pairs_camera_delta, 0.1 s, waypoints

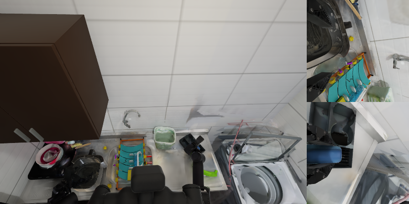R 406 444 1307, 46 32 83, 58 59 -56, 44. L -494 508 1051, 27 -11 96, 92 31 -23, 103. Camera 1352, 3 -70 -72

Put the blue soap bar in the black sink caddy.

R: position x=+24 y=+0 z=+6 rotation rx=+0.0 ry=+2.9 rz=+3.6 grip=-43
